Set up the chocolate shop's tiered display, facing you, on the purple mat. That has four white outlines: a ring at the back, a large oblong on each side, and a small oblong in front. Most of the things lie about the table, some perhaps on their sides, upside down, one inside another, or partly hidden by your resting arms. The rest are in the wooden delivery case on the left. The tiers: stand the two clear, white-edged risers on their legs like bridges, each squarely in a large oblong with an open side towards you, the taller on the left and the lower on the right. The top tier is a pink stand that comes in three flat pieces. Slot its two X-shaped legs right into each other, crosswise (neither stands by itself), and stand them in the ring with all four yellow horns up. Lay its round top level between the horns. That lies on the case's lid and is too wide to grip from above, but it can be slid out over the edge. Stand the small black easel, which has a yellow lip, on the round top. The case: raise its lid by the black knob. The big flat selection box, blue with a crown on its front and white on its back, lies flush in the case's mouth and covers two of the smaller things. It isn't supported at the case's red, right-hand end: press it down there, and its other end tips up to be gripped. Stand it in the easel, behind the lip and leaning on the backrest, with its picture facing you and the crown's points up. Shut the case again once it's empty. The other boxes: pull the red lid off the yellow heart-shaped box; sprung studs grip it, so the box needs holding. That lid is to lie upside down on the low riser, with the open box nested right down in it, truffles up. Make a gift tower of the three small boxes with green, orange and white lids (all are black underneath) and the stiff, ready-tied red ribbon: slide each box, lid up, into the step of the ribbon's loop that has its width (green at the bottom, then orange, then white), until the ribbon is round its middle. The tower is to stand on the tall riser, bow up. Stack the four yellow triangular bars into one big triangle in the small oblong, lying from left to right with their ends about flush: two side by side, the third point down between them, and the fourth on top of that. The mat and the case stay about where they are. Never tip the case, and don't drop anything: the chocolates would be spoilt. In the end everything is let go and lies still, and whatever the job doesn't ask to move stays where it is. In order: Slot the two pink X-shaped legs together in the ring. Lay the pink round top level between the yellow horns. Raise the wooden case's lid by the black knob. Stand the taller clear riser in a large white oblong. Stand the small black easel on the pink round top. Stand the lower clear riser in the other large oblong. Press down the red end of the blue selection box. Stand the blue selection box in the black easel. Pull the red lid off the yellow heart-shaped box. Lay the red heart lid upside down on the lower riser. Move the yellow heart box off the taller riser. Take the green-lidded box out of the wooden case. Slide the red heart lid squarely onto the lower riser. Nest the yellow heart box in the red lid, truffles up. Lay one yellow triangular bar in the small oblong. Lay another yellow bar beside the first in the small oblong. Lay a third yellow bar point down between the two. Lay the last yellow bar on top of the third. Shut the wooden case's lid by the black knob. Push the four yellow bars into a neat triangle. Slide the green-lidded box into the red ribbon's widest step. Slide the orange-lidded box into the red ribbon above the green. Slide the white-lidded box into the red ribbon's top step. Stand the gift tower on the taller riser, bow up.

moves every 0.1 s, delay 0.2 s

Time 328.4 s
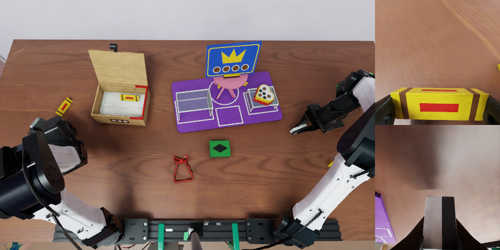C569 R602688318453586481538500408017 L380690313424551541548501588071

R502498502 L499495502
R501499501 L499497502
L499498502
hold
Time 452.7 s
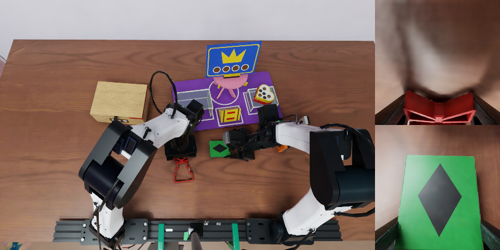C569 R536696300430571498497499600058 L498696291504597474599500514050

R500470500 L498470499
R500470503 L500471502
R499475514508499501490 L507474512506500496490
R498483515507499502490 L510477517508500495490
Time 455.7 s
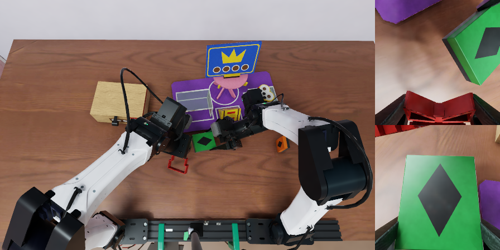C569 R520681303418555484476493597058 L498671296537592513588470463050

R499511494495501499490 L502497494507514490490
R500508493496500499490 L503499494507514490490
R500505495 L503501495508516488490
R501502497 L502502496510517487490
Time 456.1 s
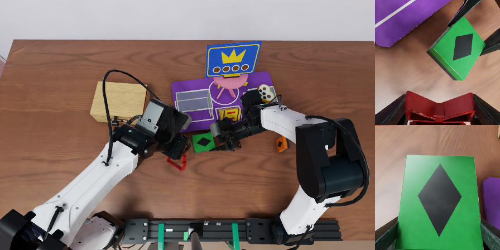C569 R520683303418555483477497597058 L498666297550585520577467446050

R501501498 L503503494512519486490
L504504493512520485490
L504505492512520485490
L504505491512521485490
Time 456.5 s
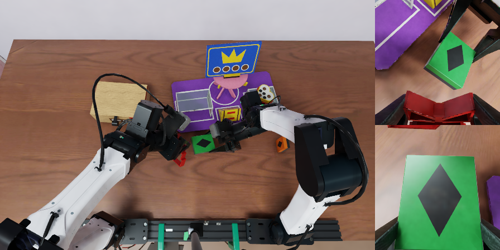C569 R520684302418555482477498597058 L498665299562575524565468431050

L505505490512521485490
L505505490512522484490
L505507489511522485490
L504509488510522485490
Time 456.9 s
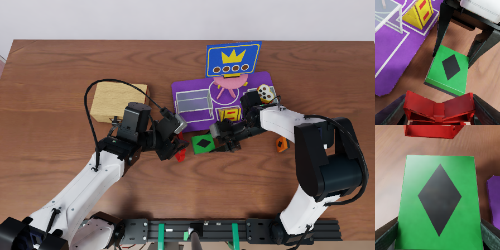C569 R520684302418554482477498597058 L499664301575561525548475416050

L504508488511522484490
L503508488511522484490
L503507487511522483490
L503506487512522483490
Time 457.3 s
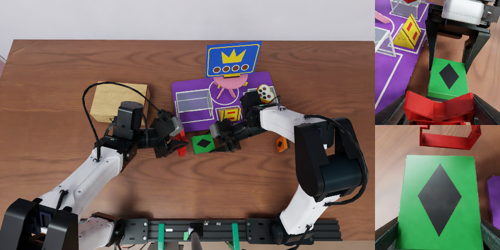C569 R520684302418554482477498597058 L499665302586547519529485405050

L502504487512521482490
L502502488508516486490
L501498491505511489490
L501496494503507492490
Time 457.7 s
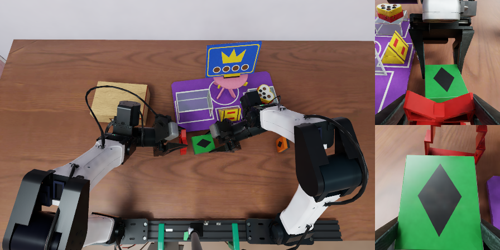C569 R520684302418554482477497597058 L500667301594534507510495401050

L500498496500504494490
L499500498499503495490
L499500498498502495490
L499500498498502496490
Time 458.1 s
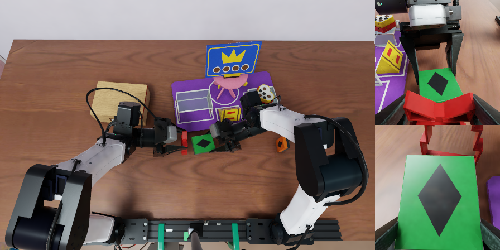C569 R520684302418554482477497597058 L500666300595530504504499400050

L500499498498501498490
hold
hold
hold
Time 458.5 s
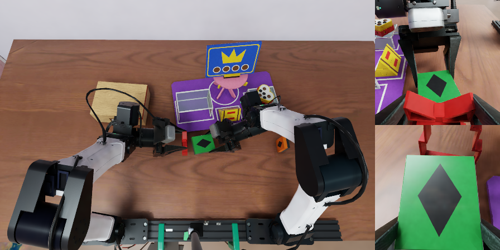C569 R520684302418554482477497597058 L500666300596526502502499400050

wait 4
R500500500499500500490
R496500500
R491499501
R492498501
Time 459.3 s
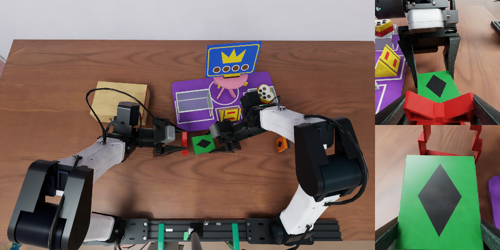C569 R520684302418554481477498597058 L500666300597526501502498400050

R490498501
R491499502
R490499501
R493500501
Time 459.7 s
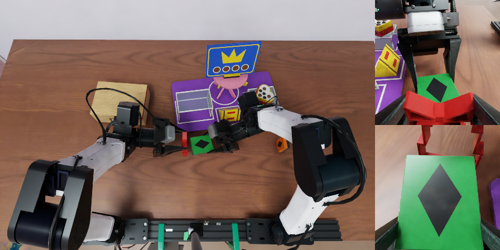C569 R518684301418555481476499597058 L500666300597526501502498400050

R495501500
R497502500
R497503500
R497504500
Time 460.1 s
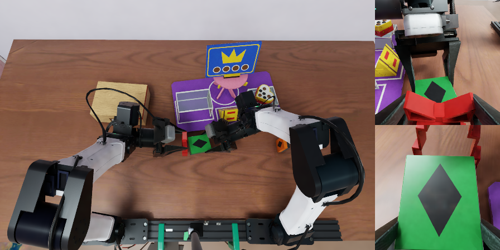C569 R516684302418555481477498597058 L500666300596526501502498400050

R497504500
R497503500
R497501500
R497500500
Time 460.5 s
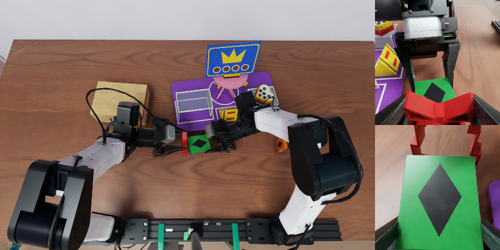C569 R516685302418555481477499597058 L500666300596527502502498400050

R497500500
R497500500
R498500499
hold
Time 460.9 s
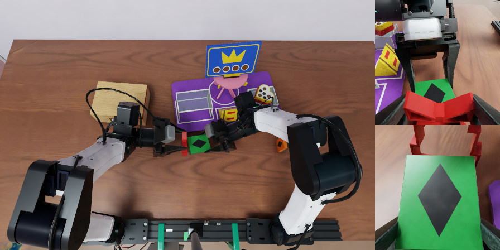C569 R516685302418555481477499597058 L500666300596527502502498400050

hold
hold
hold
hold
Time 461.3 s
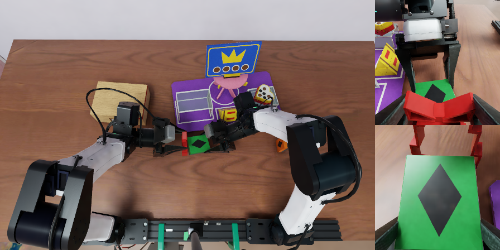C569 R516686302418555481477499597058 L500666300596527502502498400050

R500501501
R499502502500499501490
R499504502
R499504503
R499502505
R499501506
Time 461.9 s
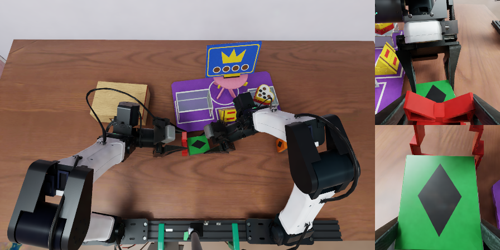C569 R515686302418554480477501597058 L500667300596527502503497400050

R499501507
R499501508503500498490
R498501509503500498490
R498500509503500498490
